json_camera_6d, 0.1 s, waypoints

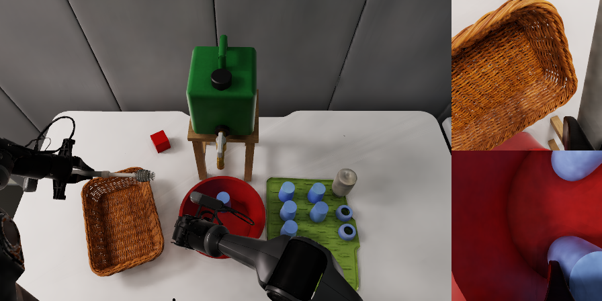R -45 220 868, 14 24 96, 93 30 -21, 38. L -354 59 833, 42 23 88, 6 -97 22, 14. Camera 896, -2 -54 -84
{"right": {"position": [-0.045, 0.220, 0.868], "rotation": [0.341, -0.922, 0.182, 0.929, 0.302, -0.213], "gripper": 0.038}, "left": {"position": [-0.354, 0.059, 0.833], "rotation": [-0.908, 0.037, 0.418, 0.062, -0.973, 0.220], "gripper": 0.014}}

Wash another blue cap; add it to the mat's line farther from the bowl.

{"right": {"position": [-0.045, 0.220, 0.868], "rotation": [0.336, -0.923, 0.188, 0.932, 0.297, -0.209], "gripper": 0.000}, "left": {"position": [-0.354, 0.059, 0.834], "rotation": [-0.909, 0.037, 0.416, 0.062, -0.973, 0.221], "gripper": 0.000}}
